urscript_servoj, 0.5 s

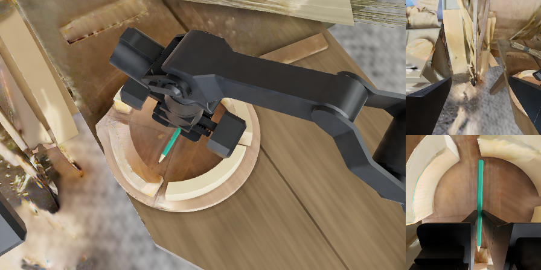R joints 25 125 99 -55 5 85, 419 -67 46, 18 -1 -98, -85 -50 -15, 5. L joints 2 69 75 -43 1 -1, 356 258 306, 80 1 -61, 2 -100 2, 86. Camera 114 81 789, 34 -21 -92, -53 -85 0
servoj([0.4394, 2.1842, 1.7323, -0.9569, 0.0870, 1.4876]) # right
rq_move(241) # right
servoj([0.0279, 1.2098, 1.3161, -0.7546, 0.0152, -0.0111]) # left
rq_move(1) # left

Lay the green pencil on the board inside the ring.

servoj([0.4396, 2.2020, 1.6867, -0.8935, 0.0877, 1.4883]) # right
rq_move(184) # right
